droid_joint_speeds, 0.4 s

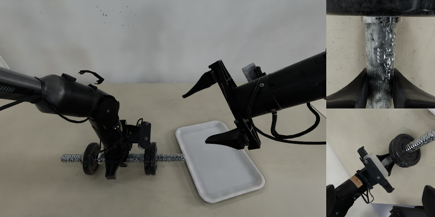R joints 17 71 -46 56 49 26, 249 -91 238, 27 70 -66, -56 -45 -70, 99. L joints -36 106 -56 0 39 54, 269 104 45, 6 -5 -100, -100 0 -6, 24. Camera 16 -12 471, 74 0 -67, -1 -100 -1

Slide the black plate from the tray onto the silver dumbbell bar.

[0.00, 0.00, 0.00, 0.00, 0.00, 0.00, 0.00, 0.00, -0.02, -0.01, 0.00, -0.01, 0.00, 0.45]
